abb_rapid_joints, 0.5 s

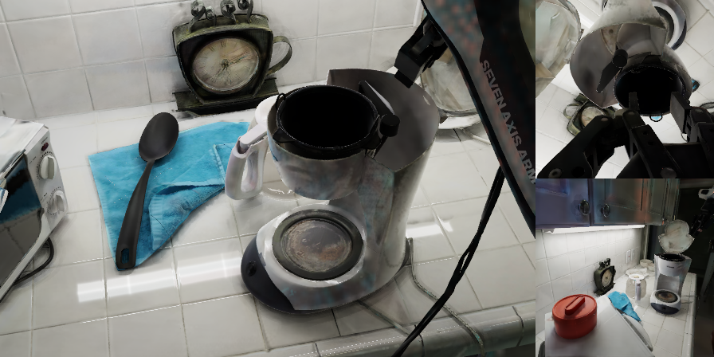R joints 50 -66 -45 -105 -42 81 -37, 354 -295 444, 36 11 -93, -58 80 -13, 35. Camera -215 14 920, 67 -17 -72, -25 -97 0
MoveAbsJ [50.0,-65.8,-45.3,-105.4,-42.2,80.6,-36.6], vmax, fine, tool0;
g_MoveTo 35.5;

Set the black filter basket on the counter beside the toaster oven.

MoveAbsJ [60.6,-53.2,-50.1,-108.4,-40.9,73.3,-46.3], vmax, fine, tool0;
g_MoveTo 19.6;
